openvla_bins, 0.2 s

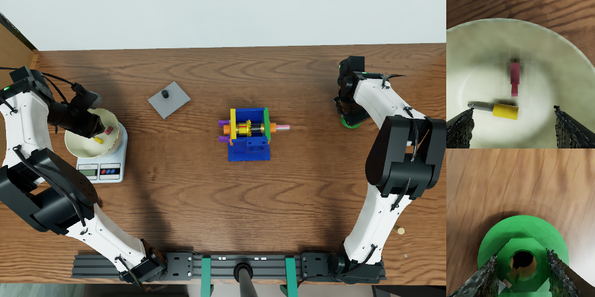R 426 -108 834, 48 20 85, 33 86 -38, 34. L -386 -70 758, 16 11 98, 91 37 -19, 49. Camera 799, -4 -34 -94

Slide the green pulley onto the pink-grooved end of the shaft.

110 136 119 137 83 132 0 128 128 128 128 128 128 138
